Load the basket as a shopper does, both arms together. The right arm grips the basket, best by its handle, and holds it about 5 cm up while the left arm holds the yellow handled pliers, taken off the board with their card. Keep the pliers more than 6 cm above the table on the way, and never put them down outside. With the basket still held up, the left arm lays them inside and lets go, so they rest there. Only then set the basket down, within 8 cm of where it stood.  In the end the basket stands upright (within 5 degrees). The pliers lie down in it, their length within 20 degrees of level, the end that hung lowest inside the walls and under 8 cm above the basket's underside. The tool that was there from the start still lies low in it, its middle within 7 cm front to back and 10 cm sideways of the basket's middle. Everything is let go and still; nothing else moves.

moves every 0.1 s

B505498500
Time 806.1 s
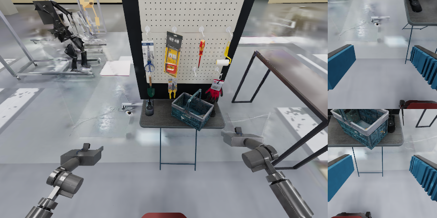C545 R593668371499568573600503498074e600628252 L403680355496567574600504501074e403630234 E500545

R502498501 L498502498 B509496500
R502499501 L498503498 B514494500
L499502498 B516493500
L500501498 B517493500
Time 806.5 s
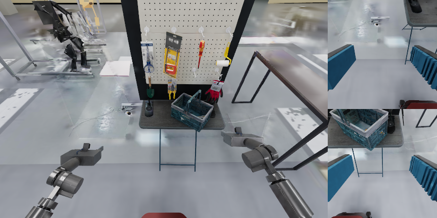C545 R594666366500568573600503498074e599626247 L404678351497567574600504501074e403628230 E500545

L499502499 B517493500
L500501500 B517492500
B517492500
B517492500
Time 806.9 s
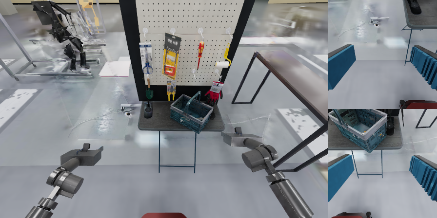C545 R590667367499568573600503498074e596627248 L400680351496567574600504501074e400630230 E500545

B517492500
B516492500
B516492500
B516493500
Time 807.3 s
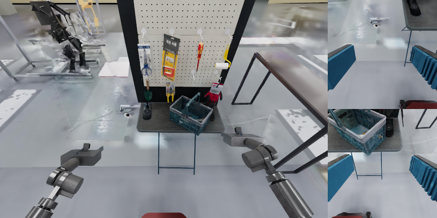C545 R593669366500568573600503498074e598628247 L403682352497567574600504501074e402631231 E500545

B517493500
B517493500
B517492500
B517492500
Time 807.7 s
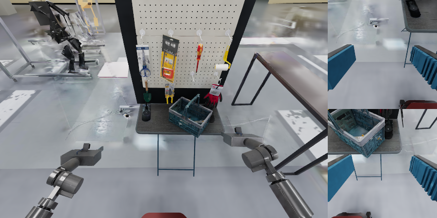C545 R592668367499568573600503498074e598628248 L402681351496567574600504501074e402631230 E500545

B517492500
B517492500
B517492500
B516493500
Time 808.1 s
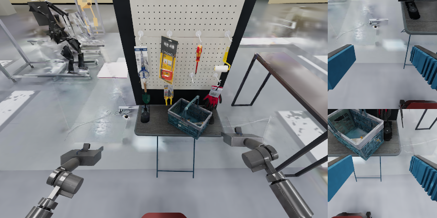C546 R591670367499568573600503499074e598630248 L401683350496567574600504502074e401632229 E500545

B516493500
B516493500
B517492500
B517492500
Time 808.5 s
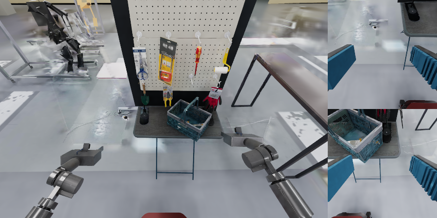C545 R593667369499568573600503498074e599627250 L403680353496567574600504501074e402630232 E500545

B517492500
B517492500
B517492500
B517492500
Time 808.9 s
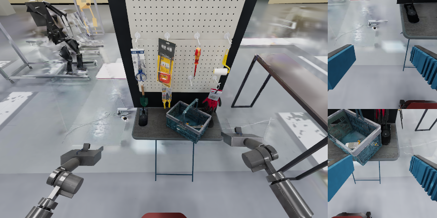C545 R592667368499568573600503498074e598627249 L402680352496567574600504501074e401630231 E500545

B517493500
B517493500
B516493500
B516492500
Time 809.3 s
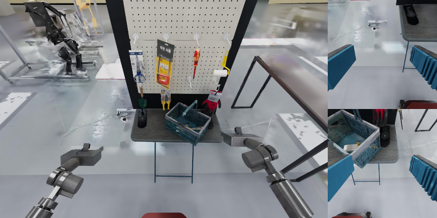C545 R594668368499568573600503498074e600628249 L404681353497567574600504501074e404631232 E500545

B516492500
B517492500
B517492500
B517492500
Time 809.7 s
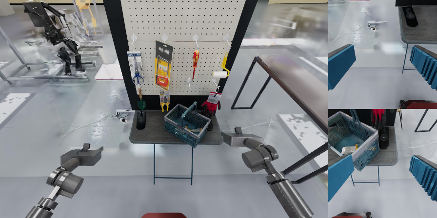C546 R592670365499568573600503498074e598630246 L402683350496567574600504501074e401632228 E500545

B517492500
B517493500
B517493500
B517493500
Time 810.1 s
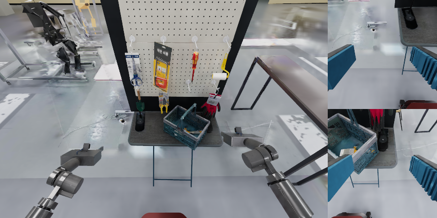C545 R594669373500568573600503498074e599628254 L404682358497567574600504501074e403631237 E500545

B517492500
B516492500
B516492500
B516492500
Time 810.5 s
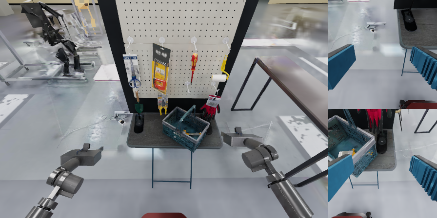C545 R595668365500568573600503498074e600628246 L405681350497567574600504501074e404631229 E500545

B517492500
B517492500
B517493500
B517493500
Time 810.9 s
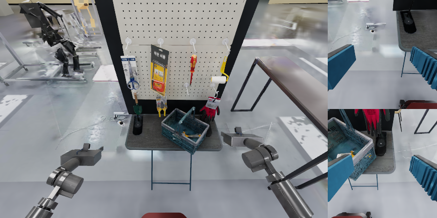C545 R594666368499568573600503498074e599626249 L404679353496567574600504501074e403629232 E500545

B517493500
B517492500
B517492500
B517492500
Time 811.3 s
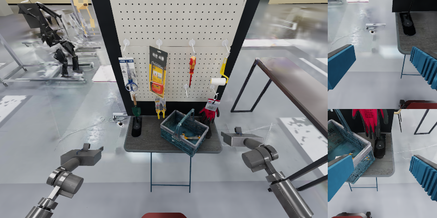C545 R593670367499568573600503498074e599630248 L403683352496567574600504501074e403633231 E500545

B517492500
B516492500
B516492500
B516493500
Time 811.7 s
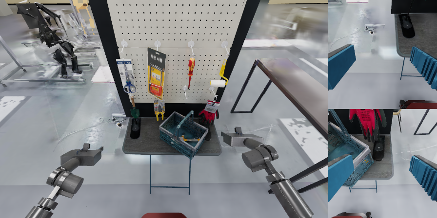C545 R592664372500568573600503497074e596624253 L402677359497567574600504500074e399627238 E500545

B517493500
B517493500
B517492500
B517492500
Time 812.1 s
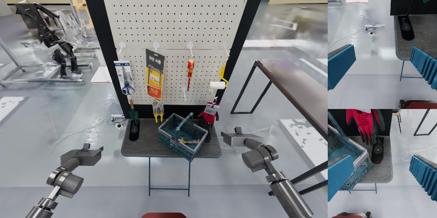C545 R589670367499568573600503498074e595629248 L399683351496567574600504501074e398632230 E500545

B517492500
B517492500
B517492500
B517492500
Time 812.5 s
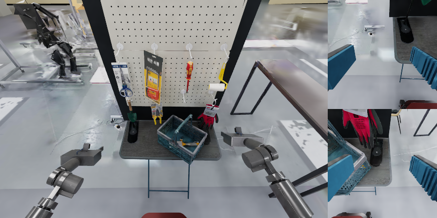C545 R597670364500568573600503498074e602630245 L407683350497567574600504501074e406633228 E500545

B516493500
B516493500
B516493500
B517492500
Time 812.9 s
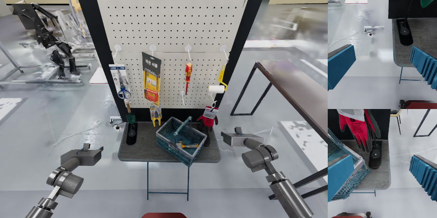C545 R591668367500568573600503497074e596628248 L401681354497567574600504500074e399630233 E500545

B517492500
B517492500
B517492500
B517492500
